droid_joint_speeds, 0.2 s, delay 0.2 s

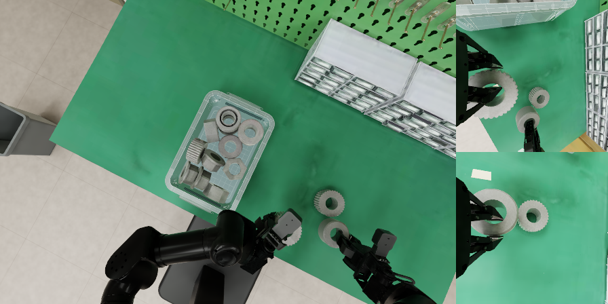R joints -47 -46 51 -77 -93 65 -28, 526 -285 106, 31 13 -94, 16 -98 -8, 33. L joints -45 24 -54 -94 113 53 64, 479 -17 184, 39 -32 -87, -33 -92 19, 40. Camera 567 216 967, 7 3 -100, 43 -90 0

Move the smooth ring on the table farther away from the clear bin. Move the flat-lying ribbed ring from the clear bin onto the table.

[0.05, -0.05, -0.05, 0.04, 0.28, 0.02, 0.27, 1.00, 0.07, -0.19, -0.14, 0.03, -0.16, -0.09, 0.02, 1.00]
